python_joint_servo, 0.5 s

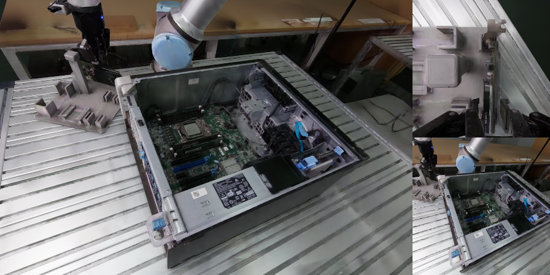R joints -21 -122 149 -116 -90 -167, 44 -257 101, 0 0 -100, -83 56 0, 31. Camera 718 -260 499, -55 37 -75, 42 90 14
arm.servo_j([-0.375, -2.138, 2.601, -2.033, -1.570, -2.907])
arm.gripper.move(0.031)

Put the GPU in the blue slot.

arm.servo_j([-0.368, -2.092, 2.638, -2.114, -1.573, -2.907])
arm.gripper.move(0.032)
